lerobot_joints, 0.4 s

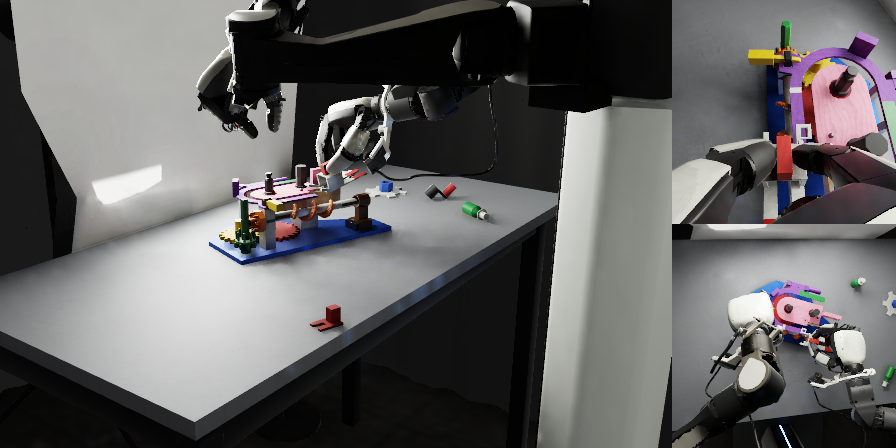R joints -22 -76 43 85 71 -108, 426 9 148, 19 62 -76, 96 -27 2, 10, tips -13 -89 77, -13 -53 82, -23 -74 14, -41 -74 7, -58 -73 -5. L joints -10 -66 60 39 75 -8, 454 142 231, -14 -51 -85, 87 35 -35, 21, tips 12 -96 78, 13 -48 77, 18 -72 14, 35 -73 4, 53 -71 -3. Camera -527 1046 492, 64 -71 -31, -74 -67 0
{"right_j1.pos": -21.6, "right_j2.pos": -75.8, "right_j3.pos": 43.0, "right_j4.pos": 84.6, "right_j5.pos": 71.2, "right_j6.pos": -108.2, "right_grip.pos": 10, "right_thumb_x.pos": -13.5, "right_thumb_y.pos": -88.9, "right_thumb_z.pos": 77.3, "right_index_x.pos": -12.9, "right_index_y.pos": -53.0, "right_index_z.pos": 82.2, "right_middle_x.pos": -23.1, "right_middle_y.pos": -74.3, "right_middle_z.pos": 14.4, "right_ring_x.pos": -40.8, "right_ring_y.pos": -74.2, "right_ring_z.pos": 7.4, "right_little_x.pos": -58.0, "right_little_y.pos": -72.7, "right_little_z.pos": -4.9, "left_j1.pos": -10.2, "left_j2.pos": -65.6, "left_j3.pos": 59.9, "left_j4.pos": 38.9, "left_j5.pos": 75.1, "left_j6.pos": -7.5, "left_grip.pos": 23, "left_thumb_x.pos": 11.7, "left_thumb_y.pos": -95.5, "left_thumb_z.pos": 77.8, "left_index_x.pos": 13.4, "left_index_y.pos": -48.0, "left_index_z.pos": 76.7, "left_middle_x.pos": 18.3, "left_middle_y.pos": -72.4, "left_middle_z.pos": 14.1, "left_ring_x.pos": 35.3, "left_ring_y.pos": -72.8, "left_ring_z.pos": 4.3, "left_little_x.pos": 52.6, "left_little_y.pos": -71.4, "left_little_z.pos": -3.1}

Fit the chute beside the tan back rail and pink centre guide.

{"right_j1.pos": -21.2, "right_j2.pos": -75.0, "right_j3.pos": 45.1, "right_j4.pos": 84.2, "right_j5.pos": 67.0, "right_j6.pos": -108.9, "right_grip.pos": 0, "right_thumb_x.pos": -13.5, "right_thumb_y.pos": -89.0, "right_thumb_z.pos": 77.3, "right_index_x.pos": -12.9, "right_index_y.pos": -52.8, "right_index_z.pos": 82.2, "right_middle_x.pos": -23.1, "right_middle_y.pos": -74.3, "right_middle_z.pos": 14.5, "right_ring_x.pos": -40.8, "right_ring_y.pos": -74.2, "right_ring_z.pos": 7.4, "right_little_x.pos": -58.0, "right_little_y.pos": -72.7, "right_little_z.pos": -4.9, "left_j1.pos": -10.2, "left_j2.pos": -65.6, "left_j3.pos": 59.9, "left_j4.pos": 38.9, "left_j5.pos": 75.1, "left_j6.pos": -7.5, "left_grip.pos": 30, "left_thumb_x.pos": 11.7, "left_thumb_y.pos": -95.3, "left_thumb_z.pos": 77.7, "left_index_x.pos": 13.5, "left_index_y.pos": -48.5, "left_index_z.pos": 76.5, "left_middle_x.pos": 18.3, "left_middle_y.pos": -72.4, "left_middle_z.pos": 14.1, "left_ring_x.pos": 35.2, "left_ring_y.pos": -72.8, "left_ring_z.pos": 4.2, "left_little_x.pos": 52.6, "left_little_y.pos": -71.4, "left_little_z.pos": -3.1}
